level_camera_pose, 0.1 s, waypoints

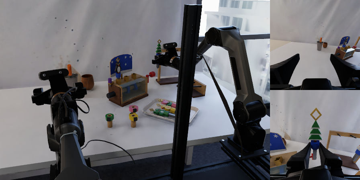R 130 325 1198, -47 6 88, 88 0 47, 24. L -261 307 719, -37 11 92, 93 -2 37, 100. Camera 528, 0 40 92, 100 0 0
R532581550453506588588500547024 L435577430463511592593498537100

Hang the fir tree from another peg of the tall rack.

R558593564469510595595500531014
